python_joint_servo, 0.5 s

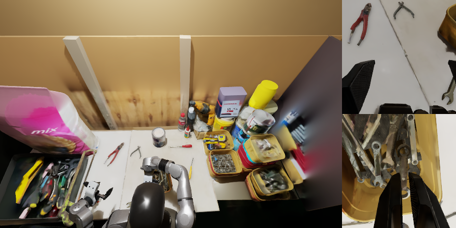R joints -110 -13 100 27 11 -22 68, 254 54 110, -1 -1 -100, 0 100 -1, 7. L joints 23 39 73 -46 -19 72 -79, 160 291 187, 76 -27 -59, -31 -95 4, 82. Camera -50 -61 1051, 66 0 -75, 3 -100 2
right.servo_j([-1.911, -0.230, 1.742, 0.472, 0.198, -0.387, 1.186])
right.gripper.move(0.007)
left.servo_j([0.396, 0.676, 1.280, -0.802, -0.325, 1.248, -1.383])
left.gripper.move(0.082)

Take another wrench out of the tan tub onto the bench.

right.servo_j([-1.974, -0.193, 1.677, 0.014, 0.391, 0.249, 1.110])
right.gripper.move(0.000)
